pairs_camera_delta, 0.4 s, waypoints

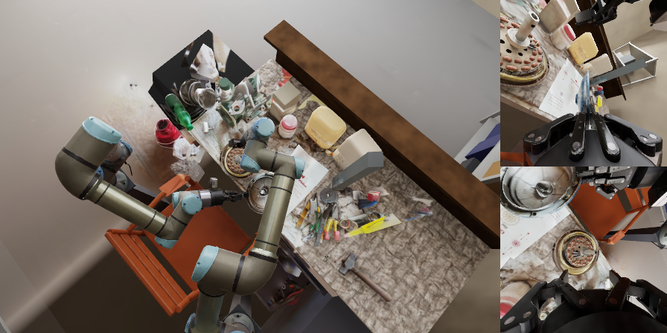R -35 -89 1238, -28 16 95, -96 0 -29, 88. L -21 130 1231, 93 -5 37, 38 10 -92, 7. Camera 1381, 0 -26 -96

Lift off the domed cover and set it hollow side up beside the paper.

R: position x=-10 y=+11 z=+15 rotation rx=-2.8 ry=+8.5 rz=-9.4 | L: position x=+18 y=+18 z=+56 rotation rx=-16.4 ry=+18.6 rz=-14.7 grip=-7
